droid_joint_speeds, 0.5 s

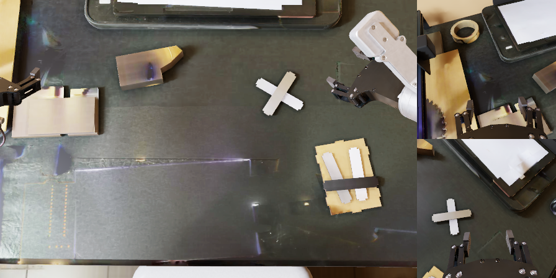R joints 9 55 -21 -113 27 44 24, 467 -189 122, 58 43 -69, 73 -65 21, 54. L joints 3 11 -24 -116 23 53 -58, 458 335 136, 78 -18 -60, -24 -97 -3, 71. Camera 151 15 856, 27 2 -96, 1 -100 -2

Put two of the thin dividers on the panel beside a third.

[0.59, 0.03, -0.53, 0.33, -0.42, -0.36, 0.71, 0.38, 0.00, 0.00, 0.00, 0.00, 0.00, 0.00, 0.00, 0.00]
